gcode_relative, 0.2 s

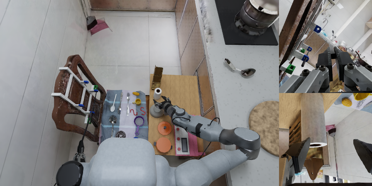R 527 -148 224, 68 43 -59, -47 88 10, 69. L 154 270 469, 99 2 15, -9 -71 70, 6. Camera 28 -34 1420, 41 2 -91, 5 -100 1

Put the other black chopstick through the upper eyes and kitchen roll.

T1 G91 G1 X3.6 Y-16.0 Z-15.6 A-1.0 B-3.4 C1.6 S73.5
T2 G91 G1 X-19.5 Y4.6 Z2.0 A-4.4 B1.0 C1.5 S0.0
